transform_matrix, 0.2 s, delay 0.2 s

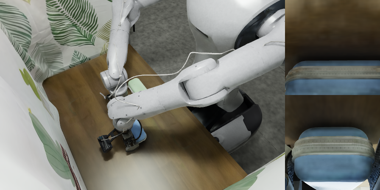R 429 -26 18, 0 35 -94, -100 1 0, 83. L 479 61 12, 0 0 -100, -1 -100 0, 120. Camera 587 410 873, -28 -50 -82, -87 50 -1
right matrix: -0.015 -1.000 0.001 0.429 -0.936 0.015 0.352 -0.026 -0.352 0.004 -0.936 0.018; gripper: 0.083
left matrix: 1.000 -0.006 -0.002 0.479 -0.006 -1.000 -0.003 0.061 -0.002 0.003 -1.000 0.012; gripper: 0.120

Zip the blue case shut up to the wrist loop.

right matrix: -0.018 -1.000 0.006 0.429 -0.937 0.019 0.349 -0.026 -0.349 0.001 -0.937 0.017; gripper: 0.061
left matrix: 1.000 -0.001 -0.010 0.478 -0.001 -1.000 0.003 0.113 -0.010 -0.003 -1.000 0.011; gripper: 0.121
